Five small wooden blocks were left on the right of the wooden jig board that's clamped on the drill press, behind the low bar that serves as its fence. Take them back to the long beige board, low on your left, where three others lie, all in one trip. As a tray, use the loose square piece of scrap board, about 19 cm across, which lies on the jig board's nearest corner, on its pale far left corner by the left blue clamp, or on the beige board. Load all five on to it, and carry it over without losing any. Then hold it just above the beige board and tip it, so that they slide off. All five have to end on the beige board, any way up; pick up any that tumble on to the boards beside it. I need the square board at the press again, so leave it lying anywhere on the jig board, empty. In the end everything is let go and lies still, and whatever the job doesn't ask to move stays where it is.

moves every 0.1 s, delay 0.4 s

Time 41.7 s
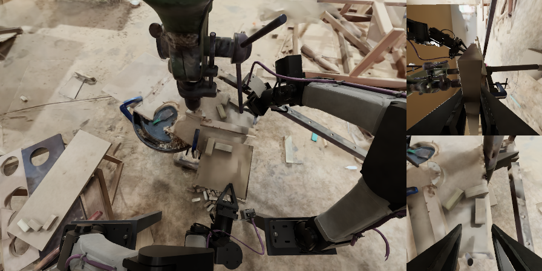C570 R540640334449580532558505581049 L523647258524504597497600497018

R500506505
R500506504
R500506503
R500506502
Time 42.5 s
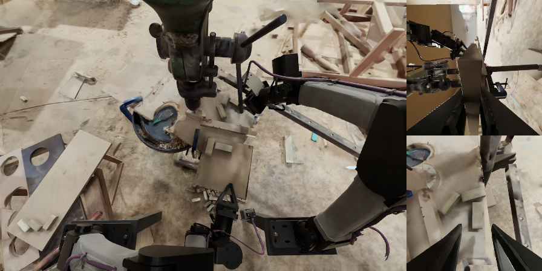C570 R539641337450580534560503580049 L523647258524504597497600497018

R501502498
R500502497
R500502497
R500501498
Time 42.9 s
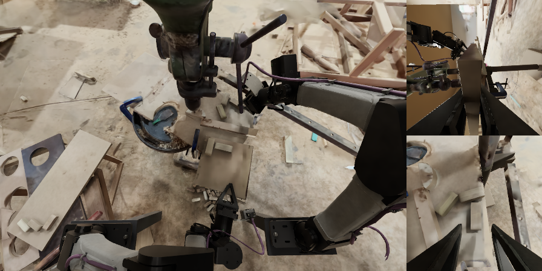C570 R539642337451580535560502580049 L523647258524504597497600497018

hold
hold
hold
R496506504
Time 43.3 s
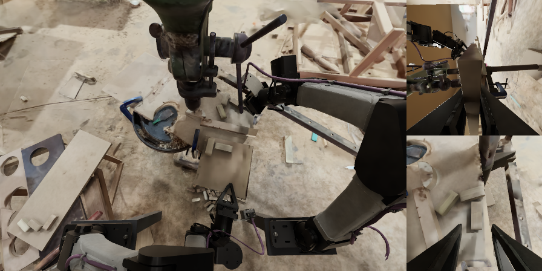C570 R539642337451580535560502580049 L523647258524504597497600497018

R493513509501500500500
R490519510
R490520510
R491514512
R493509513503500501500
R495505511
R496503510
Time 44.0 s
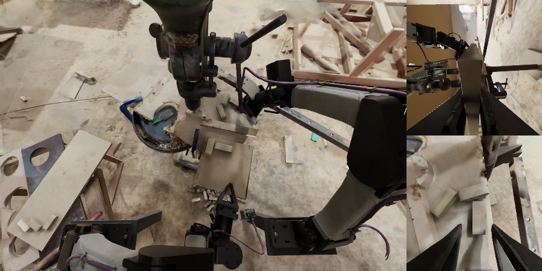C570 R537648337451581532560504580049 L523647258524504597497600497018

R497499508
R497499507
R498499505
R498499505
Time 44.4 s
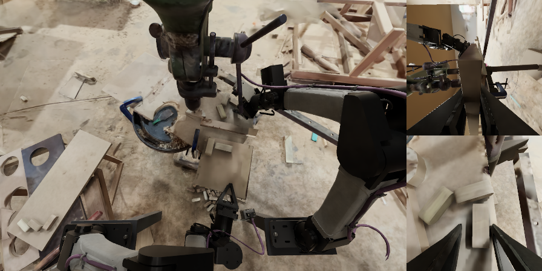C570 R536653338451581533560504580049 L523647258524504597497600497018

R498499505500500500486
R498499505500500500486
R498499503500500500492
hold
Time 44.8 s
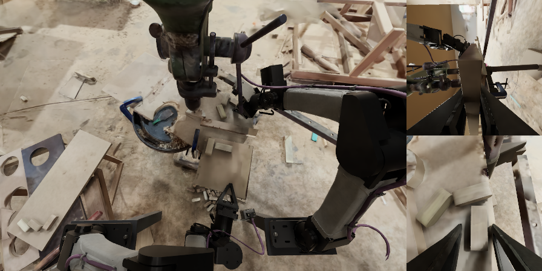C570 R535653339451580534560503580049 L523647258524504597497600497018

hold
hold
R501499500500500499465
R501499500500500499465
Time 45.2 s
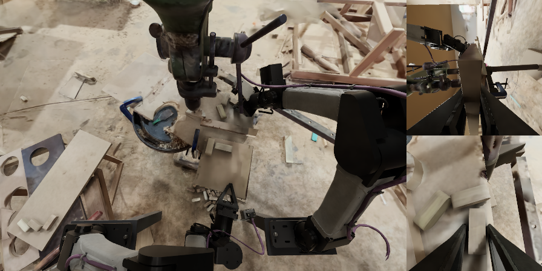C570 R535653340450580534560503580035 L523647258524504597497600497018

R500499501500500500478
R500499501500500500478
R500499501501500500478
hold
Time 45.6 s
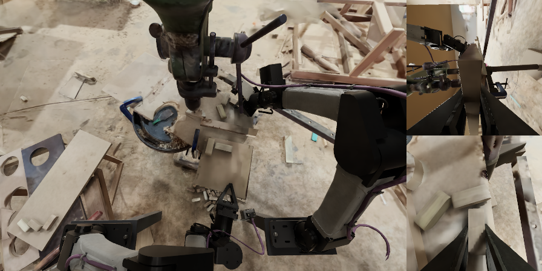C570 R535653340451580534560503580023 L523647258524504597497600497018

hold
R501490497498499500490
R502480492496498499490
R503467488497495501490
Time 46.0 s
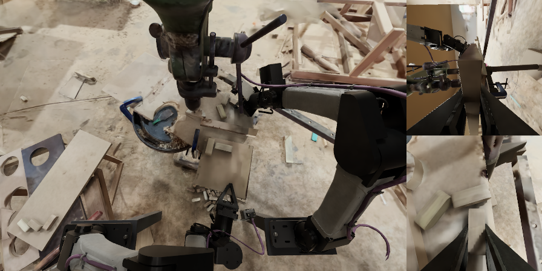C570 R535653340451581533560503580023 L523646258524504597497600497018

R504455485501491503490
R510450478504489505490
R515451472505489507490
R519462466503490507490
R518475458500491506490
